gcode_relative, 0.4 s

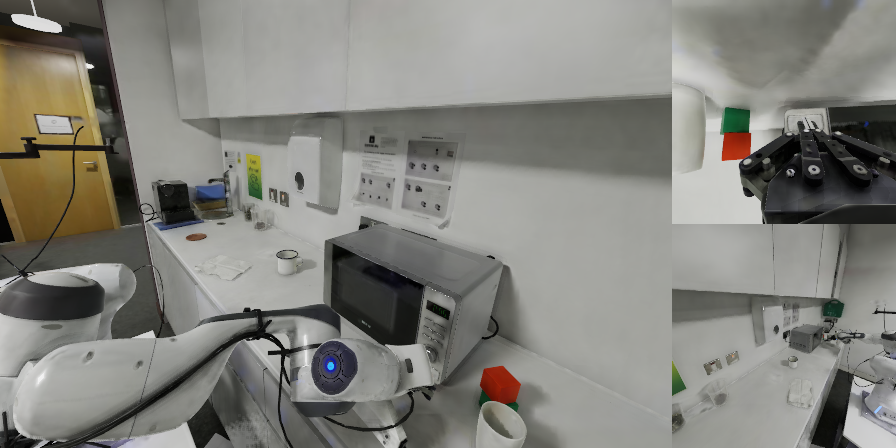R 576 -564 57, 81 -1 -59, 3 100 3, 0. Camera 97 -789 571, 64 71 -31, 75 -66 3

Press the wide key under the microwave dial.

G91 G1 X0.2 Y0.0 Z0.4 A-0.1 B0.2 C0.2 S0.0
